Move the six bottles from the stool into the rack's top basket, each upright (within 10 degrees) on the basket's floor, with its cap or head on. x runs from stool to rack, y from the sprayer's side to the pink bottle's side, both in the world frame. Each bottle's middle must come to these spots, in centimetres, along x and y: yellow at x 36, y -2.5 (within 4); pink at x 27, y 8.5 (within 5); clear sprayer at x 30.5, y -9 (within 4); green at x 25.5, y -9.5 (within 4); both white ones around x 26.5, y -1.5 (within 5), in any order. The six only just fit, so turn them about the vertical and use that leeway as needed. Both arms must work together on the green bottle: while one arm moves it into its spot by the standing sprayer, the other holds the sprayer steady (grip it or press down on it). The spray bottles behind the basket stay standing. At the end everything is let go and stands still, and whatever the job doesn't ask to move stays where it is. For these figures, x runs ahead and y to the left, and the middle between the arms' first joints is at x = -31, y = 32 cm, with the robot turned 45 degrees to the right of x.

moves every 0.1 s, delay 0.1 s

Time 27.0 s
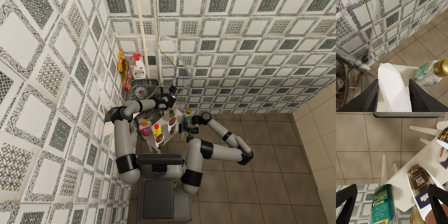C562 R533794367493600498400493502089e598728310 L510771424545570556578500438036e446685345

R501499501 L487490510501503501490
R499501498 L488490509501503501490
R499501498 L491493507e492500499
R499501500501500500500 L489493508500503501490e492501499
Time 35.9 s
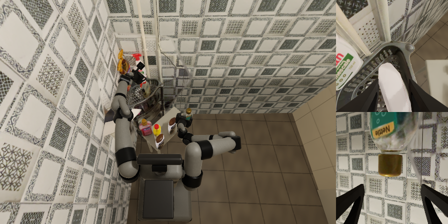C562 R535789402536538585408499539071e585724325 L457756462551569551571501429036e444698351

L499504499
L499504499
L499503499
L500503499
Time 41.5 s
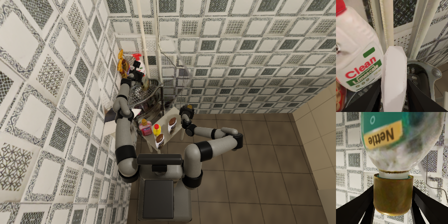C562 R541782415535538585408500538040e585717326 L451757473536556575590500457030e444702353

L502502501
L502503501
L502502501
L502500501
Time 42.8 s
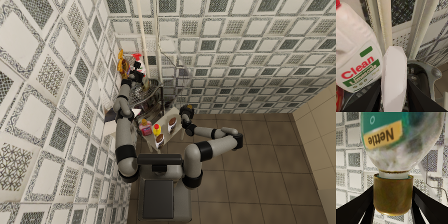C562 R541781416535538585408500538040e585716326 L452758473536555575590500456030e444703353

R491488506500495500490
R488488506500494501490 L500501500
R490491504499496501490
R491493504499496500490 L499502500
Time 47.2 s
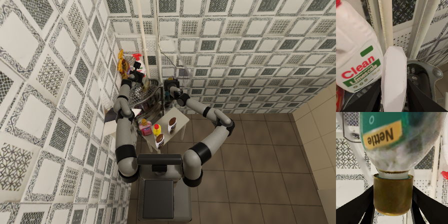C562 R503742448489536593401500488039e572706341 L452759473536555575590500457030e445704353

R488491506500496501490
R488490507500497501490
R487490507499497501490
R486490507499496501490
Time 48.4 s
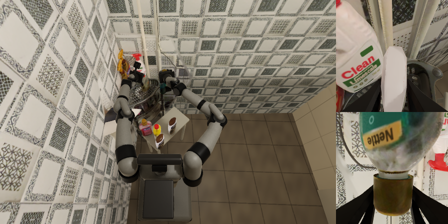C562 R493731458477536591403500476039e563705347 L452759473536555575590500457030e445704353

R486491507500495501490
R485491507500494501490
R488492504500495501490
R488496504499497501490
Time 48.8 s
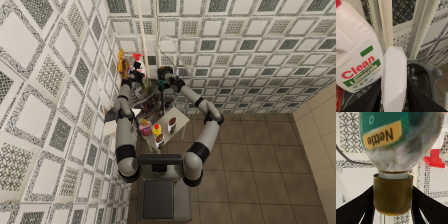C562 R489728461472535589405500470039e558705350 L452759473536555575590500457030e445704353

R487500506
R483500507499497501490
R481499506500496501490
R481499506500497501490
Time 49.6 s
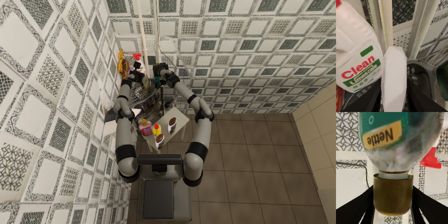C562 R481728468469535588406500467039e547706354 L452759473536555575590500457030e445704353

R485501504
R482502505
R481503505
R480502505
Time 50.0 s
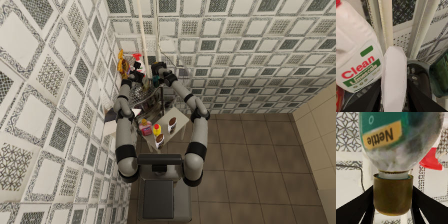C562 R478729471470535589405501468039e541706355 L452759473536555575590500457030e445704353

R482502503
R483504502
R483506503
R482507504
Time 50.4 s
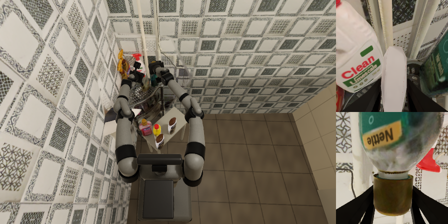C562 R473730474470535589406501467039e534706357 L452759473536555575590500457030e445704353

R483506502
R484508501
R484510501
R488509500
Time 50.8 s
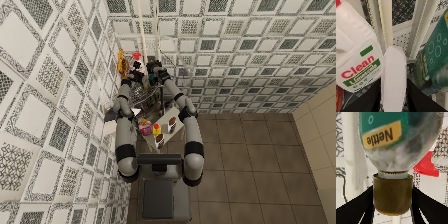C562 R470732476470535589405501467039e526707357 L452759473536555575590500457030e445704353

R489511498
R490512499
R492510499
R492512497e492499498
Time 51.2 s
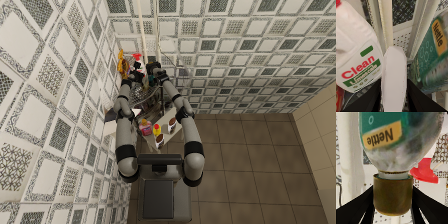C562 R469736477470535589405501467039e522708357 L452759473536555575590500457030e445704353

R493512497e493500498
R492512496
R492512496
R493514497
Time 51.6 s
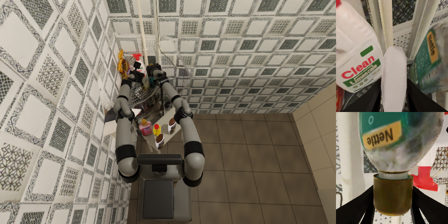C562 R469741477470535589406501467039e521709357 L452759473536555575590500457030e445704353

R494512497
R493510497
R493508497e493500499
R493508497e492500499
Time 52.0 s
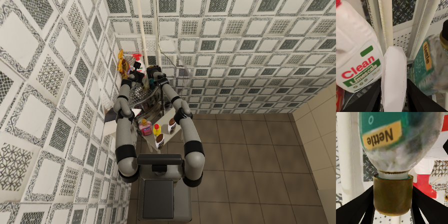C562 R469745477470535588406501467039e520711357 L452759473536555575590500457030e445704353

R492506497
R492505497
R492506497
R493508497
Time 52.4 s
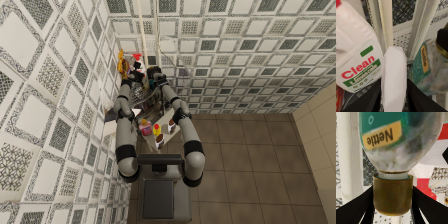C562 R469747477470535588406501467039e519711357 L452759473536555575590500457030e445704353

R494507497
R494506497
R493505497
R493506497
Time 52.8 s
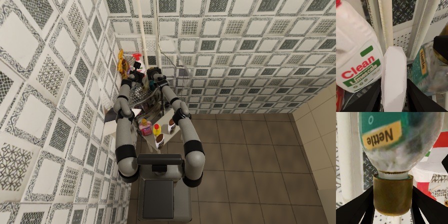C562 R469749477470535588405501467039e519712357 L452759473536555575590500457030e445704353

R493506497
R493505497
R493505497
R494506498
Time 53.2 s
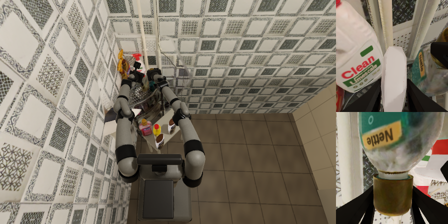C562 R469751477470536588406501467039e518713357 L452759473536555575590500457030e445704353

R494506498
R494504497
R494503497
R495503497
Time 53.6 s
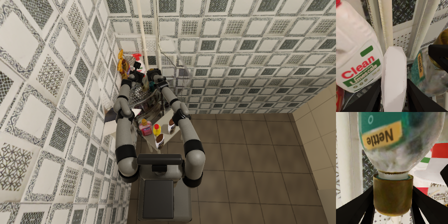C562 R468752477469535589406501467039e518714357 L452759473536555575590500457030e445704353

R495503497
R495503497
R496503497
R496502498
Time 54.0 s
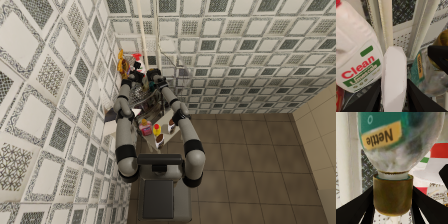C562 R468752477469535588406501467039e518714357 L452759473536555575590500457030e445704353

R498503499
R499503499
R499503499
R499502499
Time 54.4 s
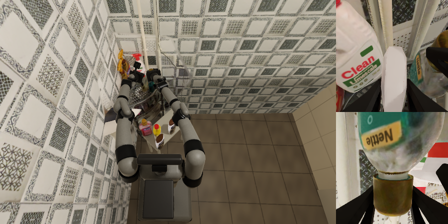C562 R467752477468535588406500466039e518714357 L452759473536555575590500457030e445704353

R500502499
R500502499
hold
R502502500
R501501500
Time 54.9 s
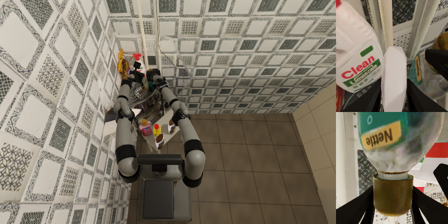C562 R467752476468535588406500466039e518714357 L452759473536555575590500457030e445704353

R501501501500500500515
R501500501500500500515
R500500500500500500514
R500500500500500499505
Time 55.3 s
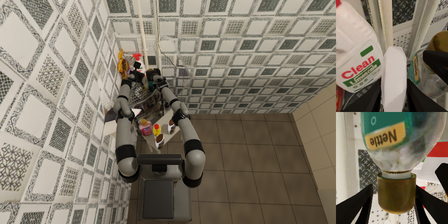C562 R467752477467535588406499466051e518714357 L452759473536555575590500457030e445704353

hold
hold
hold
R505495491
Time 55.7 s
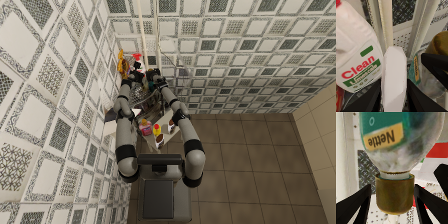C562 R467752477468535588406500466053e519714357 L452759473536555575590500457030e445704353

R508488483
R518475476e561477496
R529468475503502500500e568475494
R534471477506500499536
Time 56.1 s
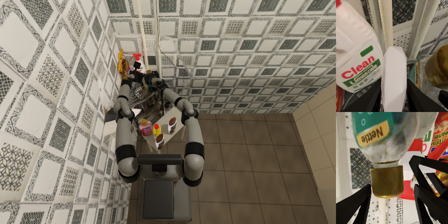C562 R466746465465534587407499463054e534707355 L452759473536555575590500457030e445704353

R529476474507497498536
R524475471508496498524
R523473471508496498506
R523472472508496498500
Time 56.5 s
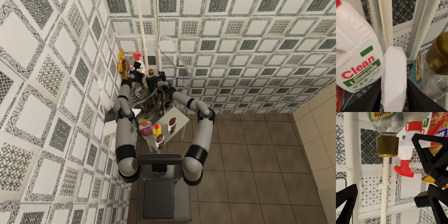C562 R473738454460528587410504457089e550699350 L452759473536555575590500457030e445704353

R523473472508495498500
R515483483505498499500
R508492495
R501498500
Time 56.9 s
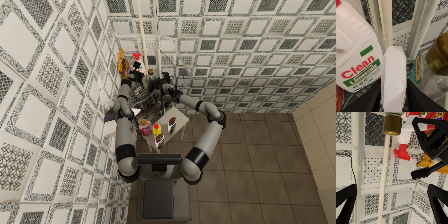C562 R480730446457522587412509454089e560692343 L452759473536555575590500457030e445704353

hold
hold
R508511498501500499500e505503498
R528540488500500496500e517510493
R552579469498499493500e534520485
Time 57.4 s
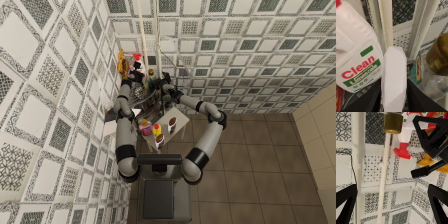C562 R481732444456521587413511453089e562693341 L452759473536555575590500457030e445704353

R572609445495499493500e546527475
R573615416491497496500e549528465
R558600394489496501500e545524459
R540571390489496506500e537518458
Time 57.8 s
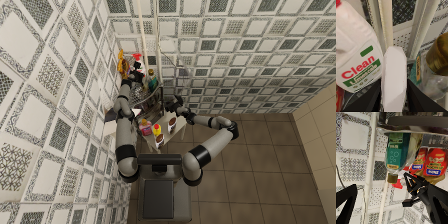C562 R504773417453531583416513447089e577702332 L452759473536555575590500457030e445704353

R525544406490498508500e527511463
R512519441494500507500e516505476
R505504478498501503500e506502490
R501498498
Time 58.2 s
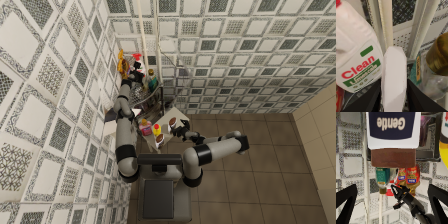C562 R513790384448537577417499444089e587706319 L452759473536555575590500457030e445704353

R500498502
R500498502
R500498502
R500498502
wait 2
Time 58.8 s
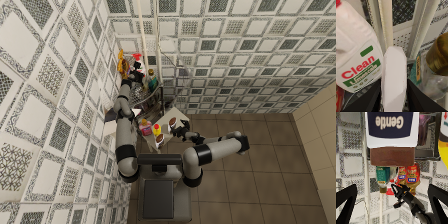C562 R513790384448536577417499444089e587706319 L452759473536555575590500457030e445704353

hold
L500500500500501500526
L500500500500501500526
L500500500500500500523
L500502499500500501505
L500502499
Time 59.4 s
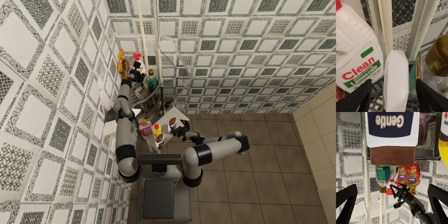C562 R513789384448536577417499444089e587706319 L452758473537555575590500456053e445704353

hold
L498501500
L496491495
L494482490499501501500
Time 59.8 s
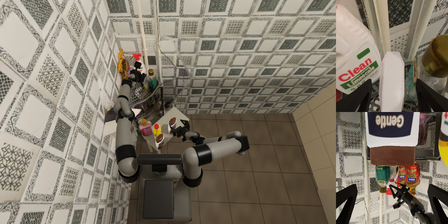C562 R513789384448536577417499444089e587706319 L453758473537555575589500455053e444702353

L489472483499504507500
L485468477499507512500
L487476475499510515512
L489484477499511515512
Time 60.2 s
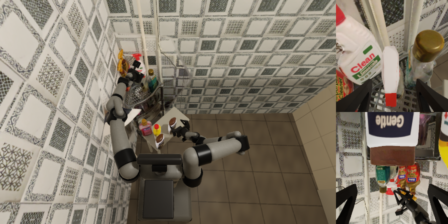C562 R513789384448536577417499444089e587706319 L450749465536560571585509449056e437693347

L493492479498512515507
L496496480498512515500
L497498481498513515500
L497499481498513515500
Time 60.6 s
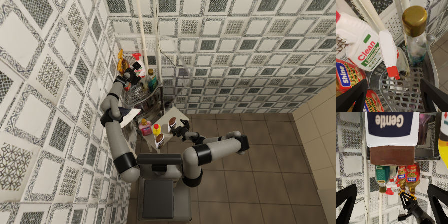C562 R513789384448536577417499444089e587706319 L446747457533570564572525435064e434685342

L496498483498512515500
L496501482497512515500
L499501482497512515500
L500502481497512515500
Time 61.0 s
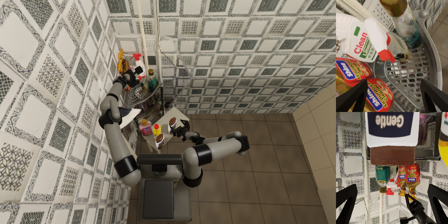C562 R513789384448536577417499444089e587706319 L444747450527578557553537424064e435680338

L502502481497512515500e498489491
L503502481496512516500e497490491
L505503480495511515500
L502502481495510515500
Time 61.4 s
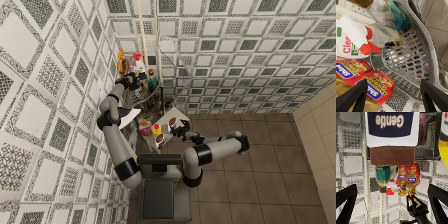C562 R513789384448536577417499444089e587706319 L445748443518585549530543415064e435676335

L504503480495510516500
L510505479494511516500
L514505478493511516500e504492494
L514504479493510516500e503493495
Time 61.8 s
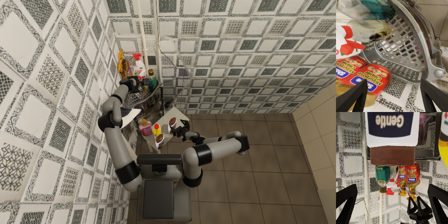C562 R513789384448536577417499444089e587706319 L446750435504591541508541409064e439672332

L516505479492508514500
L513507478491507516500
L521507477491509516500
L526507477491509516500e518496500
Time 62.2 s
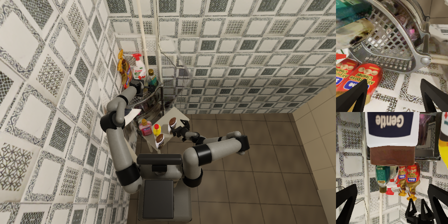C562 R513789384448536577417499444089e587706319 L451752426489594531490530405064e443669330

L524508475491508516500e516496500
L526509473492508515500
L517508480495505511500
L516507480497506509500
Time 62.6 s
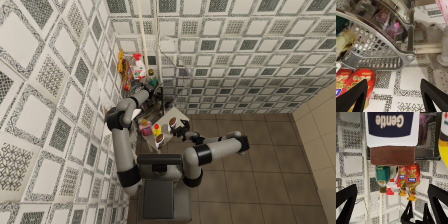C562 R513789384448536577417499444089e587706319 L461755417472593523474516405064e450667330

Re500500500 L507503488499503506500e498499499
L511506482498505508500e500499499
Re500500500 L509506487498503504500e498501501
L508510482497503506500
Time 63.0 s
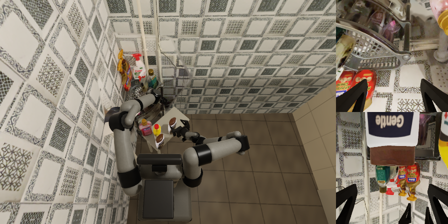C562 R513789384448536577417499444089e587706319 L466757410464590523466510406064e452666329

Re500500500 L505504491499502504500e501501501
Re500500500 L505503494e495502503
L509505487499503503500
Re500500500 L504507487499502503500e498500500
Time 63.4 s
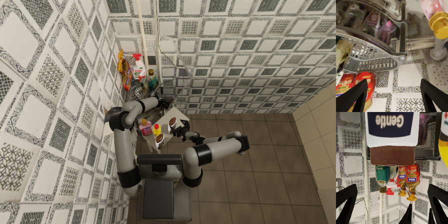C562 R513789384448536577417499444089e587706319 L468757408461589524464509407064e452666329

L512511479499505505500
Re500500500 L508505488500503503500e501500500
L513509480499505505500
Re500500500 L509504488500503503500e501501501
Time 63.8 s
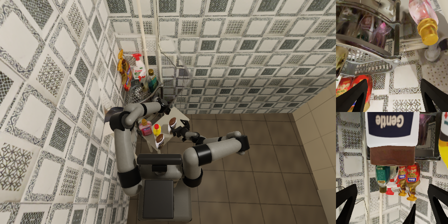C562 R513789384448536577417499444089e587706319 L471761401457587524459506409064e453666329

L506504491500503502500
Re500500500 Le495502503
L505506488501502502500
Re500500500 L506507486500502502500e499502502
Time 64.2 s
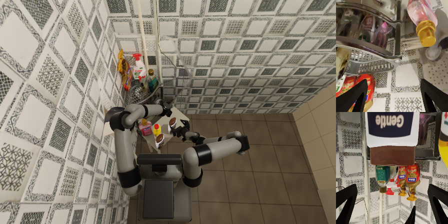C562 R513789384448536577417499444089e587706319 L472761398455585527456506410064e453666329

L513511479500506503500
Re500500500 L508505488502504502500e500502502
L511509480501506503500
L508505488501503502500
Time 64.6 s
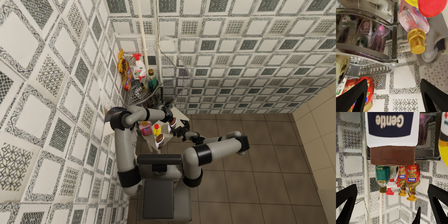C562 R513789384448536577417499444089e587706319 L475765392454583530451505413064e453666330

Re500500500 L505505492e500502503
Re500500500 L502501499e494504505
L506506488501503501500
Re500500500 L505508485500503502500e500504505
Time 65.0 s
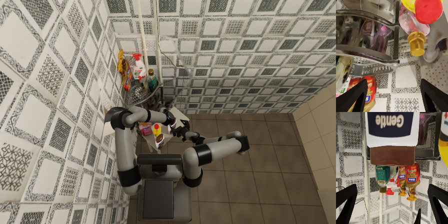C562 R513789384448536577417499444089e587706319 L477765389453582533449506414064e454667331

L511512479501506503500
Re500500500 L508507488501504502500e502505506
L509508485500505501500
Re500500500 L505504492e499504505
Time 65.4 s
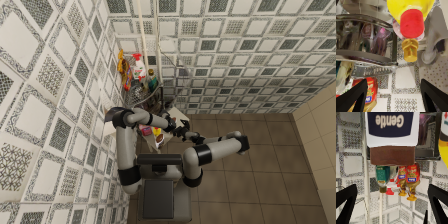C562 R513789384448536577417499444089e587706319 L480769383453580537444505417064e454669333

Re500500500 L502503495e496505505
L506506490501503502500
Re500500500 L504506489e503506507
Re500500500 L504506491e499507507
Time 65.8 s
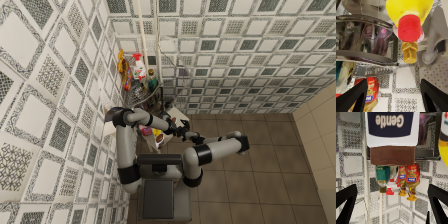C562 R513789384448536577417499444089e587706319 L481770381453579540441506419064e454670334

L504506490500502501500
Re500500500 L503504492e501506506
L506507488500503501500
Re500500500 L504504494e502506505
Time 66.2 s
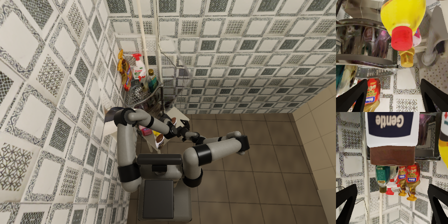C562 R513789384448536577417499444089e587706319 L482772378452578541439505421064e455672337

L505507490500503502500
L505508489500504503500
Re500500500 L505507491499503502500e505506505
L502506492500502502500
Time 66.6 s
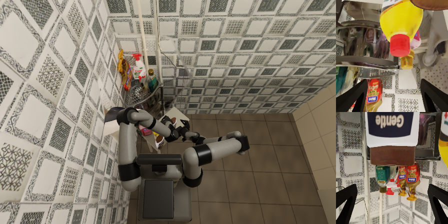C562 R513789384448536577417499444089e587706319 L485774375453576544436504423064e457674338

L499504495
L500503496
L500501498
hold
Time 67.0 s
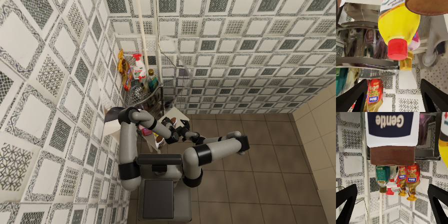C562 R513789384448536577417499444089e587706319 L485775374452575545435504424064e457675339

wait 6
L492505503498503500500
L485510507496507501500
L487508506497504501500
L496501504
L504498502
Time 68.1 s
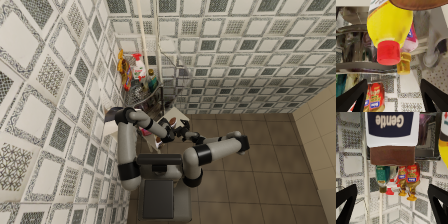C562 R513789384448536577417499444089e587706319 L480778374452576544431499427064e454675339

L503498502
L503499502
L503499502
L502499501
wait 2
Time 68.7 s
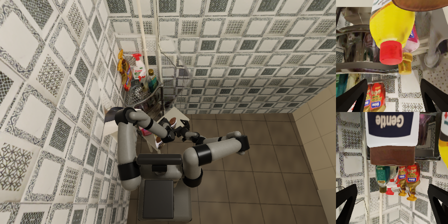C562 R513789384448536577417499444089e587706319 L481778375453577544431500428064e454676339

hold
L497505506500500499500
L493510512499500498500
L493519509
L491525503500499501500
L497526498501500503500
